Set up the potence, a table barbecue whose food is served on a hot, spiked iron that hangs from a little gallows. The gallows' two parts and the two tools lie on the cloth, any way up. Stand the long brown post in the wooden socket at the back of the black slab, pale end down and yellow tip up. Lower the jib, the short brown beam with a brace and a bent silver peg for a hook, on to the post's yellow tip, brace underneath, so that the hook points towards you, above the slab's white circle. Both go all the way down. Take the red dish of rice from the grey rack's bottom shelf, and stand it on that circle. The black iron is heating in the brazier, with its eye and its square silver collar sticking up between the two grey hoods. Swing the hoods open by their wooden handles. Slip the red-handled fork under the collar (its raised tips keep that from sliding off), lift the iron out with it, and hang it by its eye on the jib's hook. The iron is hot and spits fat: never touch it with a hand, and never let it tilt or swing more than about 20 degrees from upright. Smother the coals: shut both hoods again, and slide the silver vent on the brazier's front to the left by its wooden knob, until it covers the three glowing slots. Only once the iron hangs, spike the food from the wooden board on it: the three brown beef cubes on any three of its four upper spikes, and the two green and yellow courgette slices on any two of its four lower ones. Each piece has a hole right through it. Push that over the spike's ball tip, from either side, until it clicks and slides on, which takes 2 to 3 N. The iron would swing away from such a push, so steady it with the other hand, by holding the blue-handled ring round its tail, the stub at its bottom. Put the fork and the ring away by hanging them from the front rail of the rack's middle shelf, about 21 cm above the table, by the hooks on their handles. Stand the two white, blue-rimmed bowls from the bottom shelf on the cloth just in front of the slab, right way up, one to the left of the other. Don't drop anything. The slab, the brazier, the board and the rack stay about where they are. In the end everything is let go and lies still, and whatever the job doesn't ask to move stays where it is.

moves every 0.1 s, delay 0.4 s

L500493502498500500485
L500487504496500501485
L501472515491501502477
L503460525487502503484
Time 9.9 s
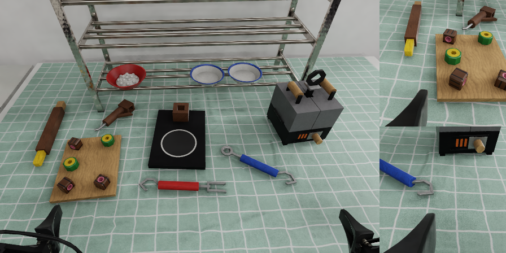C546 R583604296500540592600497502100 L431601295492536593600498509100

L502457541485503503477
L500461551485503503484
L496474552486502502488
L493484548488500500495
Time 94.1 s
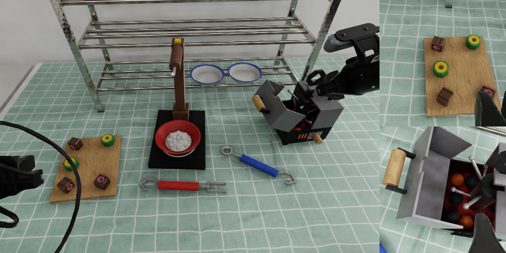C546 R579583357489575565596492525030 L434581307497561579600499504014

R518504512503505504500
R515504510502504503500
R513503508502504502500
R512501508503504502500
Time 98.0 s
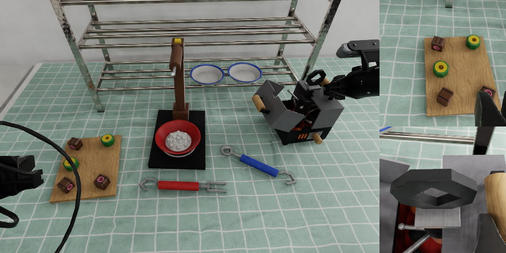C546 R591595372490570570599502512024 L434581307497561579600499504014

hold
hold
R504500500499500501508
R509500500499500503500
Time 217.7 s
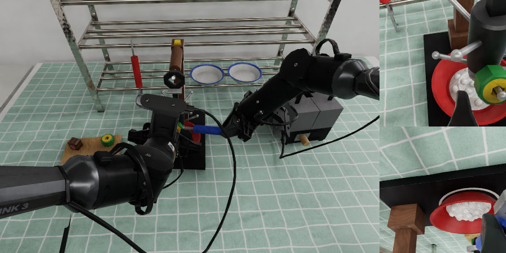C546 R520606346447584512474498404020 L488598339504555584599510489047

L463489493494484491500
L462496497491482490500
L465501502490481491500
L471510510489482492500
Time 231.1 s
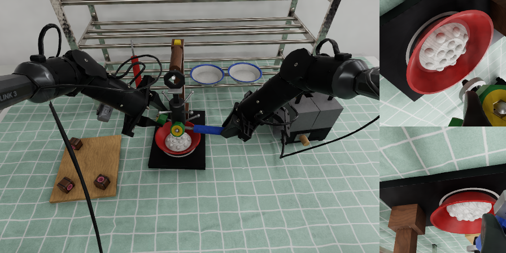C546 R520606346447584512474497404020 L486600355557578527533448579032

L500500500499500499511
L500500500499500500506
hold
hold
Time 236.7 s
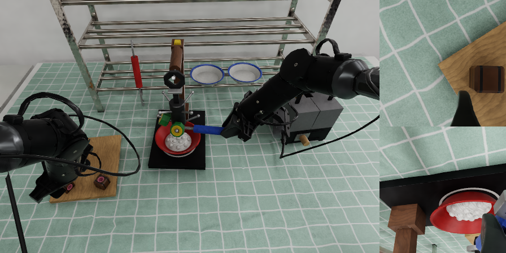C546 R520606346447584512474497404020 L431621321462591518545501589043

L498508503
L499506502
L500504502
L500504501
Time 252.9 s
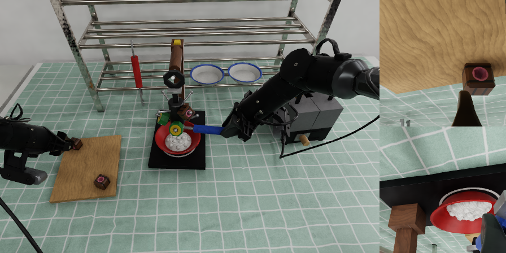C546 R520606347447584512474497404020 L419616352517581555404500529041

hold
hold
L501503502
L502507505
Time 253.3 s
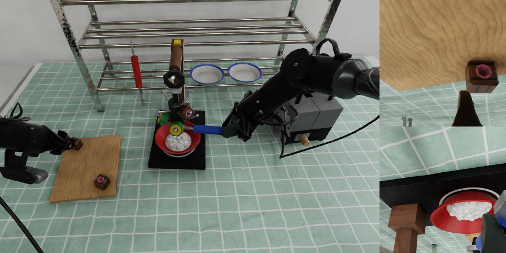C546 R520606347447584512474497404020 L420615352518581555404501529041

L503514510
L504518514
L504519515
L503517514
L502512511
L501507508
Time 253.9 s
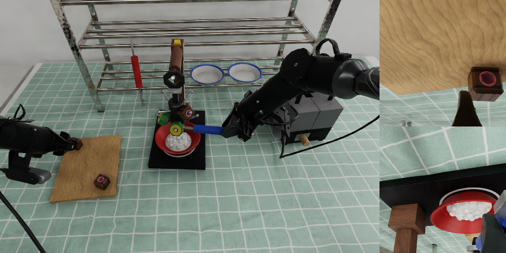C546 R520606347447584512474497404020 L420619354519582554404504529041

L501503505
L500501503
hold
hold
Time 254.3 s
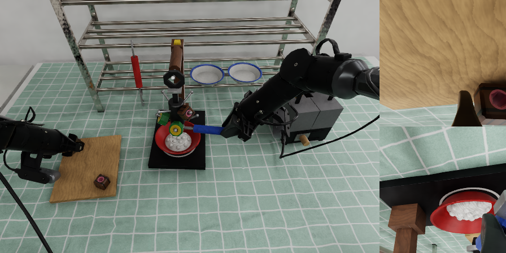C546 R520606347447584512474497404020 L421624357519582555404504528041

L500499501500500501494
L500499501500500501494
L500500501500500501488
L500500500500500501488
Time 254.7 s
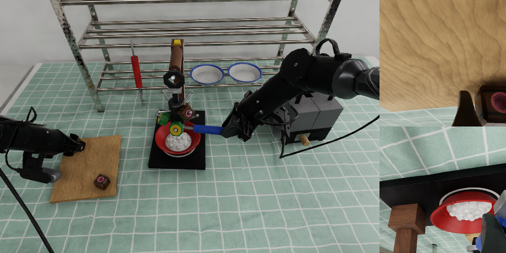C546 R520606347447584512474497404020 L421625357519581555404504529041

L500500500500500501488
L500500499500500500488
L500500499500500500494
L500500499500500500494
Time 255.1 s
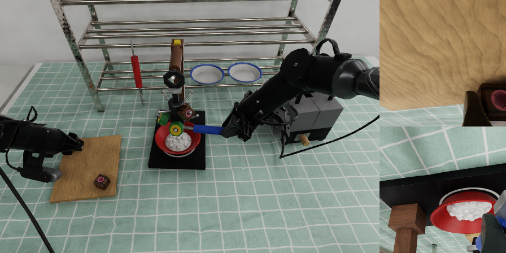C546 R520606347447584512474497404020 L421624358519581555404503528027

L500498499500500500494
L500494499500501500504
L500489499
L500483499
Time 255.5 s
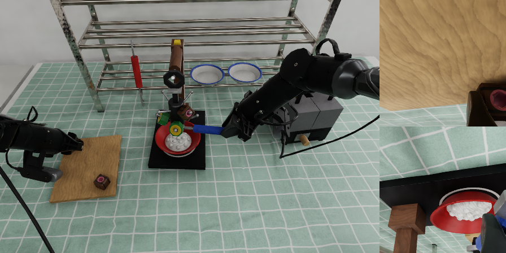C546 R520606347447584512474497404020 L421624358518581555404503528027

L500481500
L500482500
L500488500
L501492500
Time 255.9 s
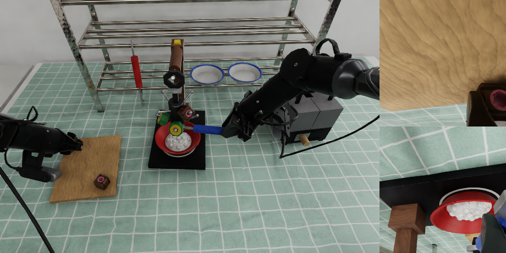C546 R520606347447584512474497404020 L421623358518582555404501529027

L501495500
L500495500
L500495500
L500495500
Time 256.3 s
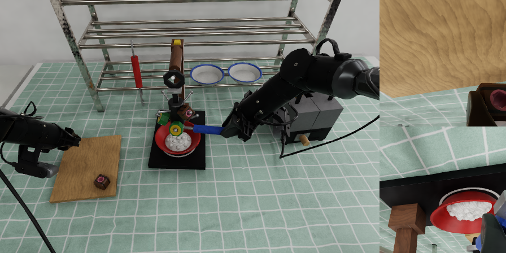C546 R520606347447584512474497404020 L421620358518582555404501529027

L500496500
L500497501
hold
hold
hold
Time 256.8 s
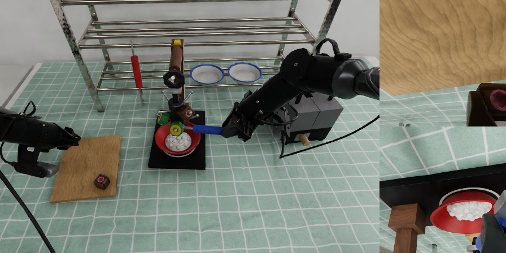C546 R520606347447584512474497404020 L421619358518582555404502529027

hold
L502499501501501501500
L505497501502503502500
L510494503506509504500
L515493504508514506500
L520492503510518507500
L522492503511519508500
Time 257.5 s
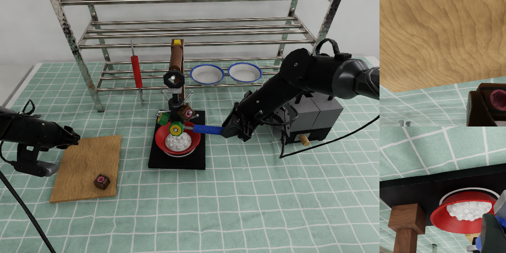C546 R520606347447584512474497404020 L421618358518581555404502530027

L522491503512519509500
L522491504512519509500
L522491503512519509500
L521491503512519509500
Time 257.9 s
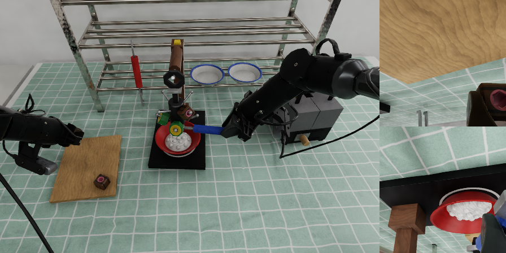C546 R520606347447584512474497404020 L427614360523576560411491545027

L522491503512520509500
L523491503512520509500
L524491502512521508500
L524490502512521508500
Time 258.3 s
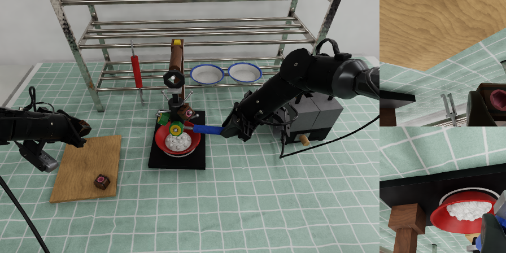C546 R520606347447584512474497404020 L433610361529570565424475560027

L524490502512520508500
L524490503512520509500
L524489504512520509500
L523488505513520509500
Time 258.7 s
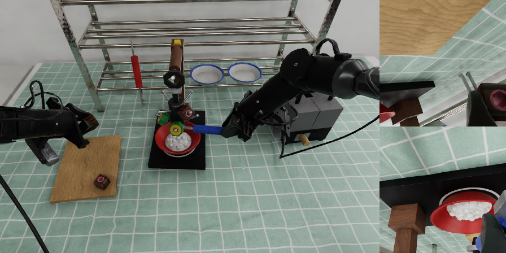C546 R520606347447584512474497404020 L439606362537564567441460570027

L523489505513521508500
L523491504512521508500
L523492504512521508500
L524492504512521509500
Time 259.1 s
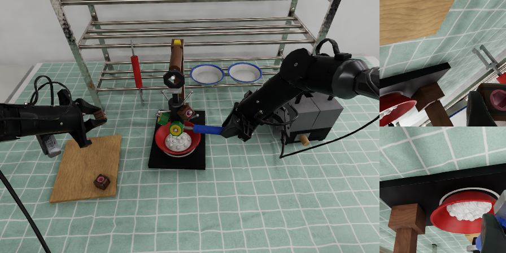C546 R520606347447584512474497404020 L446602363545559567462445574027

L524493503512521510500
L524493502512521510500
L523493502512521510500
L523494502512521510500
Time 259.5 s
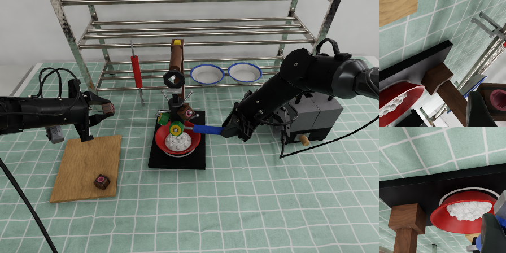C546 R520606347447584512474497404020 L453597364555554564482432572027

L523494502512521509500
L523494502511521509500
L523494502511521510500
L523494502512521510500
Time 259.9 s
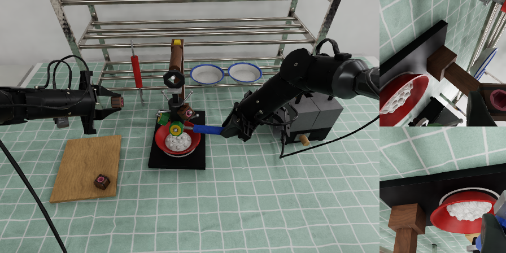C546 R520606347447584512474497404020 L459594365562551559505422563027

L523494501512522510500
L523494501512522509500
L522494501512521509500
L522494501512521509500
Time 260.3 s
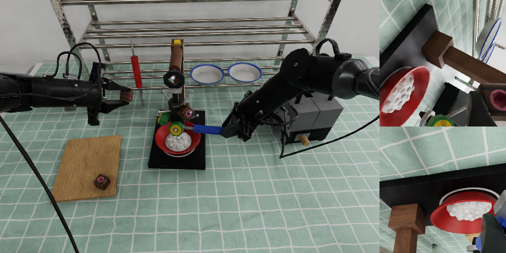C546 R520606347447584512474497404020 L466590366569551551525416549027

L522494502512521510500
L522495502512521510500
L522495501512521510500
L521495500511520509500
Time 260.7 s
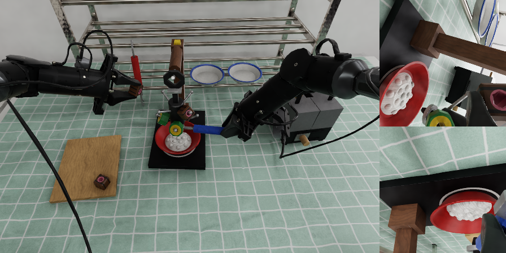C546 R520606347447584512474497404020 L472587367575551542542414530027

L518499499509516507500
L515502497506512505500
L513505497504509504500
L511505497503507503500
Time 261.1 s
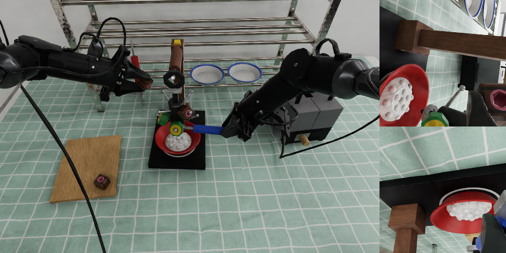C546 R520606347447584512474497404020 L477583368578554533555416507027

L510506497502505502500
L509507496501503501500
L507507497
L505507498
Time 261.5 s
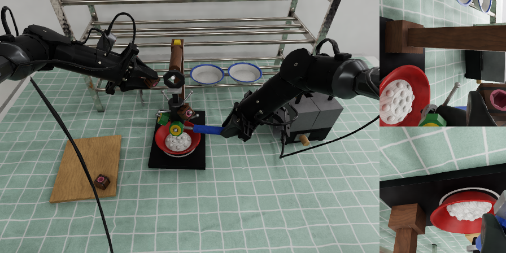C546 R520606347447584512474497404020 L481583367578556528559419497027

L503506499
L503505500
L503504500
L502502500
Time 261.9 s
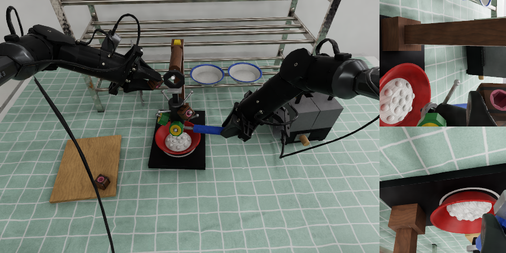C546 R520606347447584512474497404020 L482584366579556526559419495027

L501502501
hold
hold
hold
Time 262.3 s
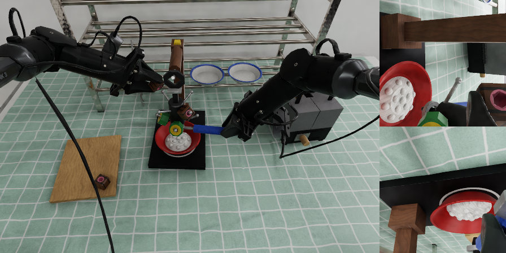C546 R520606347447584512474497404020 L483584365579556525559420494027

hold
hold
hold
L500500499
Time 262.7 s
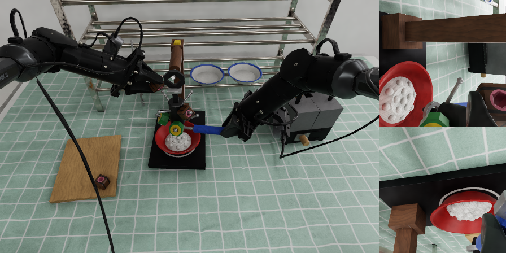C546 R520606347447584512474497404020 L483585365579556526559420494027

L500500499501501501500
L501501499
L502502499
L501502499
hold
L500502499
L500502499
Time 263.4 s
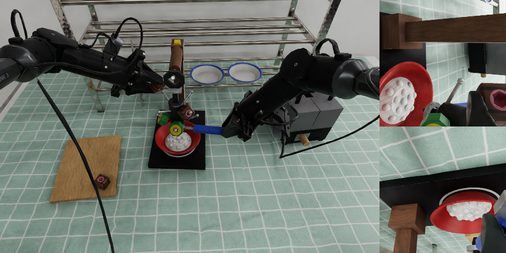C546 R520606347447584512474497404020 L483585365579556526559420493027

L501502499
L502502498
L502502498
L502502497
L502501497
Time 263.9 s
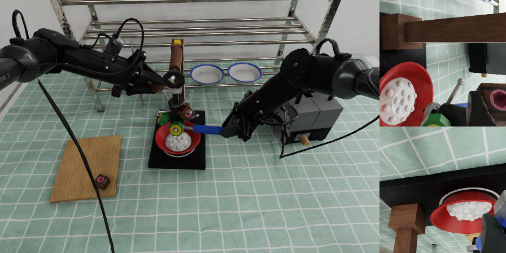C546 R520606347447584512474497404020 L483585365579556525560420493027

L502500497
L503499497
L504500495
L504500495
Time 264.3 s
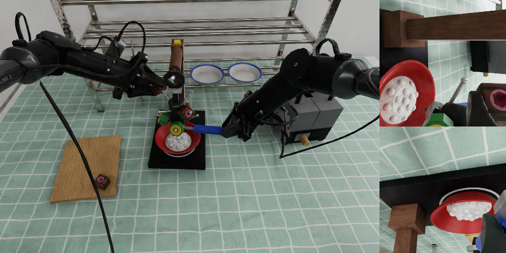C546 R520606347447584512474497404020 L484587365578557525560420494027

L504501495
L504500495
L504500495
L504500495
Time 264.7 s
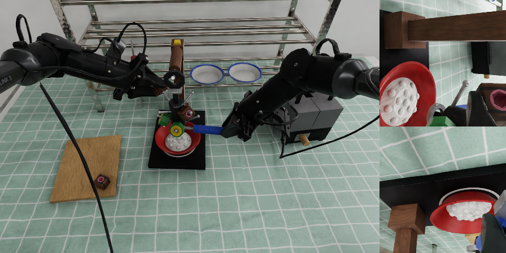C546 R520606347447584512474497404020 L484587365578557527560420494027

L504500495
L504500496
L503500496
L503501497
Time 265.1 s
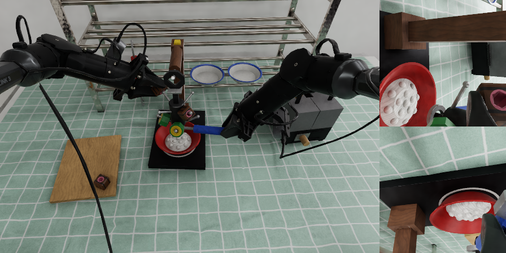C546 R520606346447584512474497404020 L484587365578557528560420494027

L501501498
hold
L496500502
L496499502
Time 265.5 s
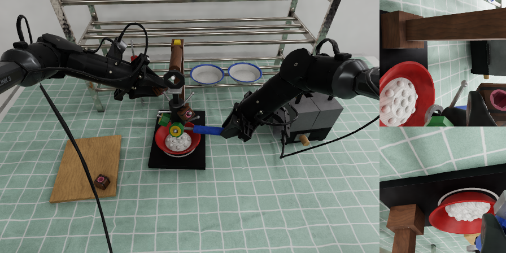C546 R520606346447584512474497404020 L485587364578556527560420493027

L497499502
L498500502
L498500502
L498499501
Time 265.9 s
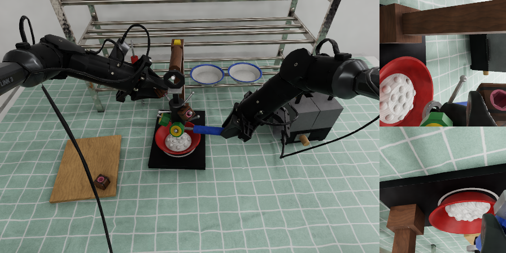C546 R520606346447584512474497404020 L486587363578557525560420493027

L498500501
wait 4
L501501499
L502502497
L504503496
L505504495
L506505494
L508506493500500499500
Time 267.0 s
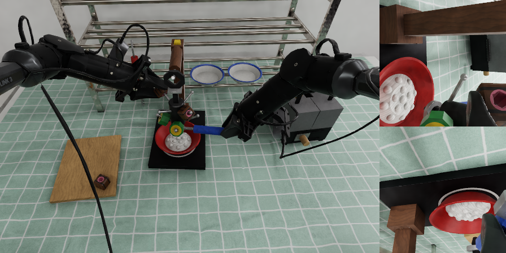C546 R520606346447584512474497404020 L486588363578557525560420493027

L508506493
L509507492
L509507492
L509507492498502500500
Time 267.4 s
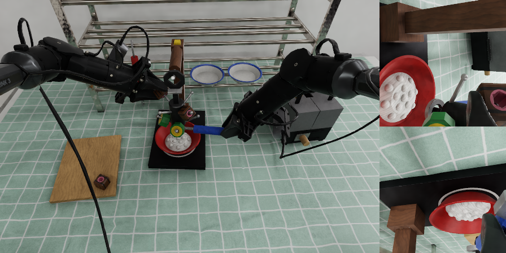C546 R520606346447584512474497404020 L486588362578556527560420493027

L508506492497502500500
L508506492497502500500
L505504495
L501501499
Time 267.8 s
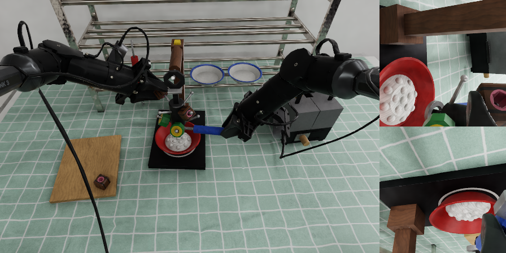C546 R520606346447584512474497404020 L486588362578556528560420492027

L499499501500500500514
L499499501500499500511
L498499502500499500506
L499499502
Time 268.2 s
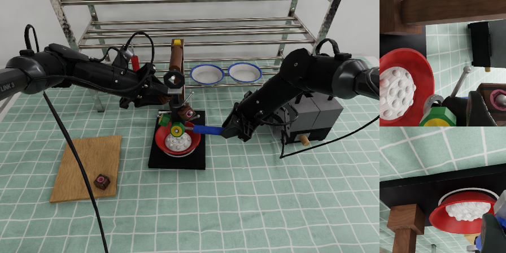C546 R520606346447584512474497404020 L488590360579556525559420493027

L499499502
L499499502
L494497500
L490494499
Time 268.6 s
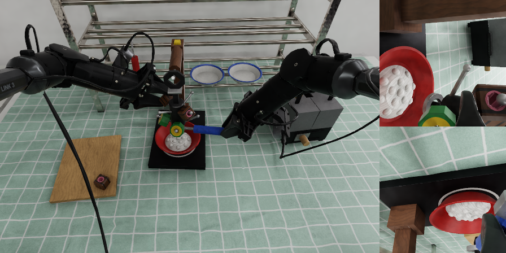C546 R520606346447584512474497404020 L488590360579556525559420493038

L483490495
L477486491500499501500
L475490487497495504505
L476497484494491506505
L479507482491487508500
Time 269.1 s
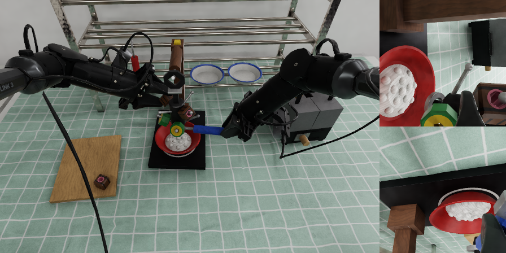C546 R520606346447584512474497404020 L486589359579557525560420494038

L481513482490484510500
L480516484490482511500
L480516484490482512500
L482516483489482512500
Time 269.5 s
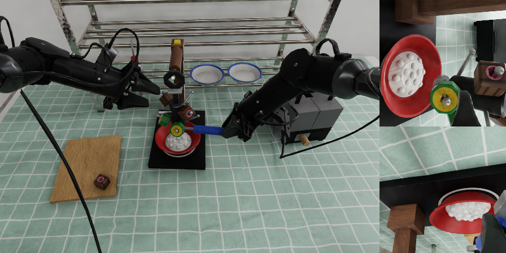C546 R520606346447584512474497404020 L480587354574562526564423502042

L482516483489482512500
L481516483490482512500
L481516483490482512500
L481516483490482512500
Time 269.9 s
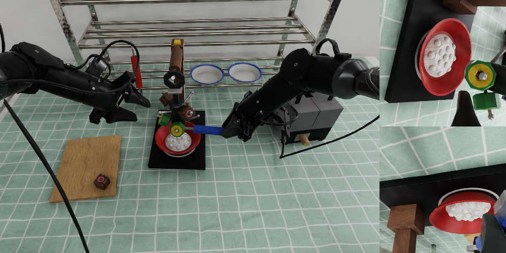C546 R520606346447584512474497404020 L474593349560574530571434524042

L481516483490482512500
L481516482490482511500
L481516482490482511500
L481515482490483512500
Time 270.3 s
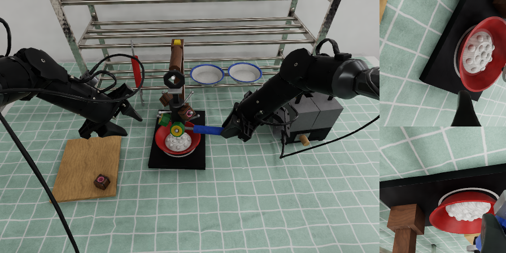C546 R520606346447584512474497404020 L468599343543586529572448546042

L481515482490483512500
L481515480490483512500
L481515479490483512500
L482515479490483511500
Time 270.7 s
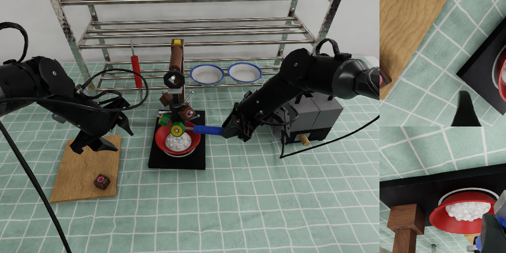C546 R520606346447584512474497404020 L463604337526594524567465565042

L483513481491485510500
L486511485492488508500
L489510487493491507500
L491510488493492507500
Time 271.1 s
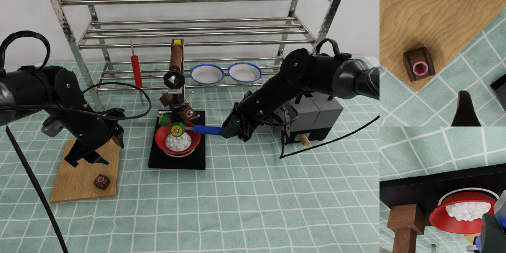C546 R520606346447584512474497404020 L457609332510598516557481580042

L492509489494493506500
L492509490495494505500
L493508492496495504500
L493508491495495505500
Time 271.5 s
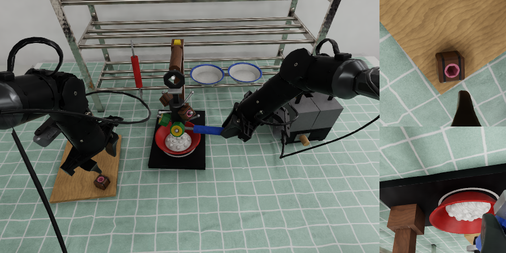C546 R520606346447584512474497404020 L454612329501599510548490587042

L493508491495495505500
L495507492496497504500
L497505495498498502500
L498504496
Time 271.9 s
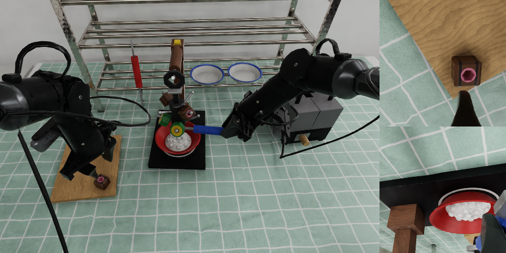C546 R520606346447584512474497404020 L452614327496600506542496591042

L498503497
L498503497
L498503497
L498503498
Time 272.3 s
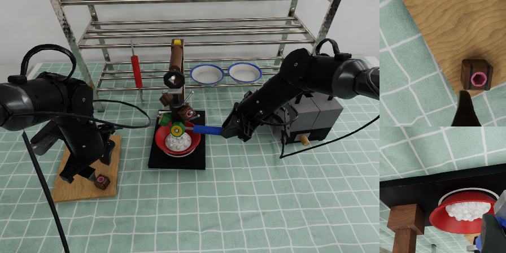C546 R520606346447584512474497404020 L451614326494600504539499592042

L499502499
hold
hold
hold
L500504501
